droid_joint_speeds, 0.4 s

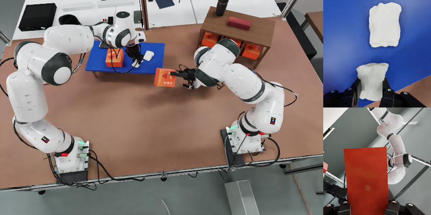R joints -115 -54 140 -135 136 40 66, 357 -110 206, -11 90 42, -71 -37 60, 50. L joints -42 27 2 -100 -5 128 -1, 500 92 167, -3 -6 -100, -60 -80 7, 37. Camera -320 -10 1136, 43 -3 -90, -10 -99 -2

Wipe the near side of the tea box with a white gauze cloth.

[0.18, -0.05, -0.30, 0.16, -0.20, -0.14, -0.27, 0.89, 0.00, 0.04, 0.00, -0.02, 0.00, 0.05, 0.00, 0.14]
